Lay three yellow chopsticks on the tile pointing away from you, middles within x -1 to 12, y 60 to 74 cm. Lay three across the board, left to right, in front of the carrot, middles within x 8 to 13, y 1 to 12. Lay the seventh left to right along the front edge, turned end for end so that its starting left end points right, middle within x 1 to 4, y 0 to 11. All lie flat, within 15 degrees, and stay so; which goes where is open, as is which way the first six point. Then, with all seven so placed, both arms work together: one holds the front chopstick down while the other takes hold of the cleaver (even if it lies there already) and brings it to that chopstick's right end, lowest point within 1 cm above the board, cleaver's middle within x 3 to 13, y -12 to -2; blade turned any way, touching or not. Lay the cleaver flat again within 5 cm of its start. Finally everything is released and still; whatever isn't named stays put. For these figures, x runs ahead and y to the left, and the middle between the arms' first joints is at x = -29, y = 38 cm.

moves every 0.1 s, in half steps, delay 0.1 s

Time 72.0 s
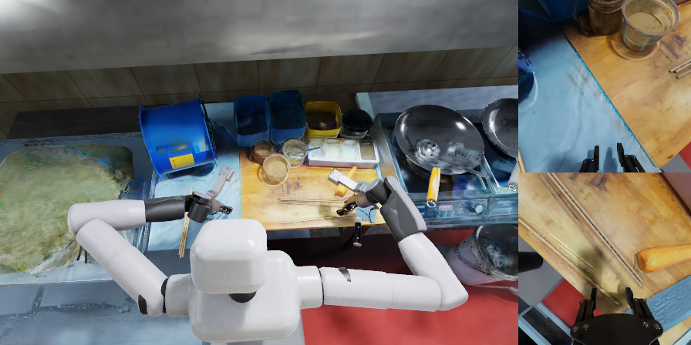C560 R577785376478596519568501573045e613714286 L462788380522589539588500452029e378699331

R503500497500508500500 L532500496500510500500
R503500497501508502500 L532500498500508500500
R503500497501508502500 L532500496500508500500
R503502495500510500500 L532500496500510500500
R503500495500508500500 L532500496500510500500
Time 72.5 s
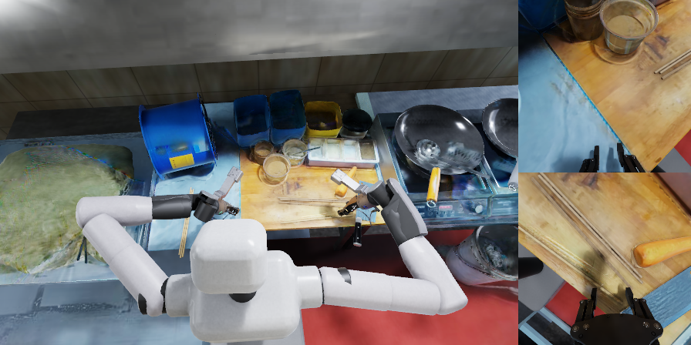C560 R578785376479595521574501568045e613716284 L469788379525589538584500445029e382699335

R501500496500506500500 L528500497500508500500
R503500497502508501500 L528500495501508498500
R503500497502508501500 L530502495501508498500
R503500495499508502500e500494492 L532502496500510500500
R503500497499508502500e500492494 L532500496500510500500
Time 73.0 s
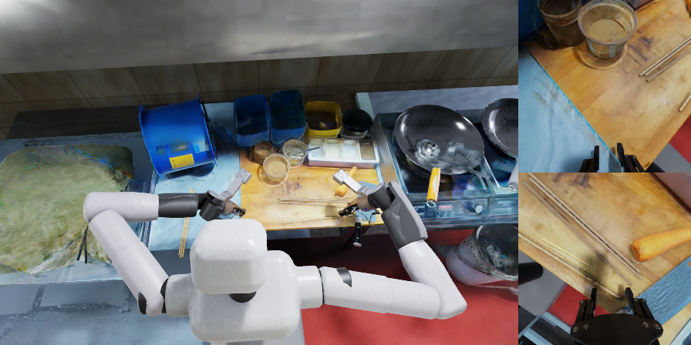C560 R579785375480595524578501562045e612717281 L476788378528589536579499439029e386699339

R505504495500508500500 L532500496500508500500e517512515
R504504493500508500500 L532500496500508500500e517512515
R502502494500508500500 L532502496500510500500
R501500496500508500500 L530502495500510500500
R503500497500508500500 L528502495500508500500
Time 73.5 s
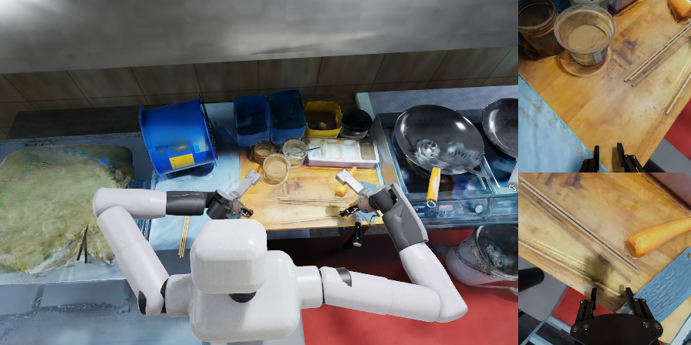C560 R581785374482595525583501556045e612717279 L484788377531589534574500433029e391701342

R503500497502508501500 L530500495500508500500
R503500495502510501500e499492489 L531502493500510500500
R503500495500510500500e500488492 L533502494500510500500
R506504491498508499500 L531502493500510500500
R502504492500508500500 L533500494501510498500
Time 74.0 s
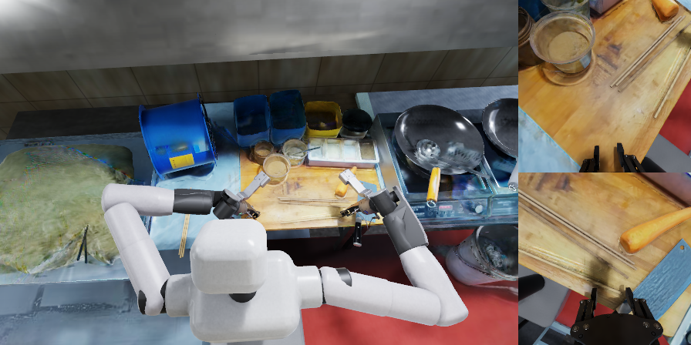C560 R582785374483595528587501549045e612717277 L491788375533589531569500428029e396701346

R503502495502508501500 L531502493501508498500
R501500496500506500500 L526502496500506500500
R503500497500508500500e501488496 L526502494500508500500
R503500497502508501500e500486494 L528502495500510500500
R506504493500508500500 L531502493500510500500
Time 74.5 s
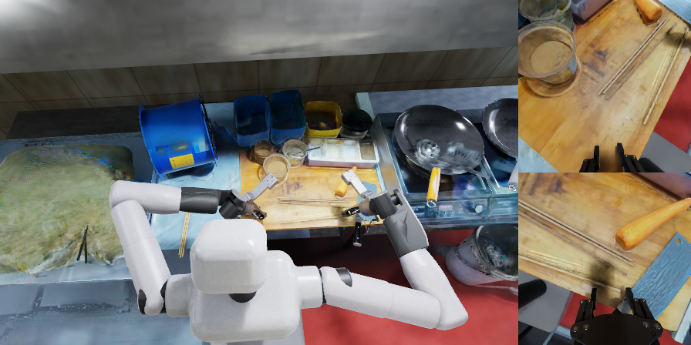C560 R583785373485594530591501542045e611718275 L498789374536589529564500423029e401701348

R504504493500510500500 L531502493500510500500
R505502495500510500500 L531502492500512500500
R503500495500508500500e500490494 L531504493500510500500
R503500495500508500500e502482494 L528502495500508500500
R504504491500510500500 L529502493500510500500
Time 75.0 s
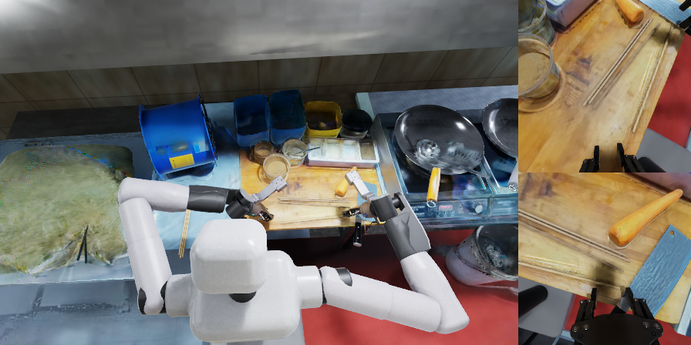C560 R585785372488594532594501533045e611717273 L506789373538589526556500417029e407702351

R504504491500510500500 L531502493500512500500
R506502493500512500500 L531504493500514500500
R505500495500512500500e500484494 L531504493501514498500
R505500495502512501500e500476492 L531504493500512500500
R506504491501508498500 L524502494500508500500
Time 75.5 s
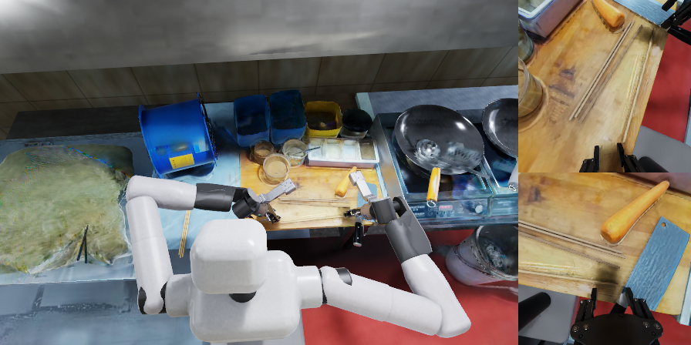C560 R586785371491593535597501523045e611715271 L513790371541589521546500411029e412702352

R505506489498510499500 L524500494500512500500
R506502493500514500500 L527502492500514500500
R508502494502514501500e498482491 L531502493500516500500
R506500493502514501500e498474491 L529502493501516498500
R507506487498510499500 L519502497500510500500
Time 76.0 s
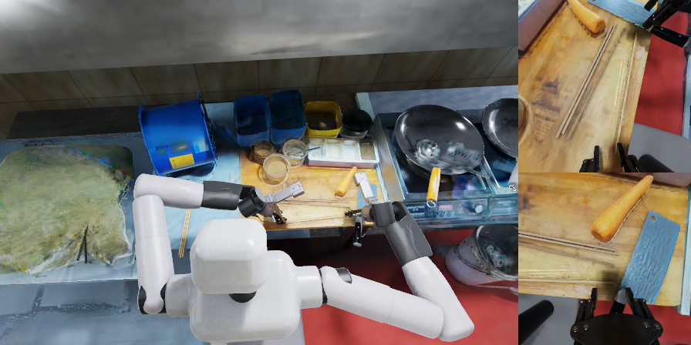C560 R588785370494593537599501513045e610713269 L519790369544588517536500407029e416702354

R507504489498510499500 L516504496500510500500
R508502492500514500500 L520504495500514500500
R506502493502514499500 L518504494500514500500
R506502493502512501500e500478494 L516504496500512500500
R502502492500510500500e501476498 L513502499500510500500
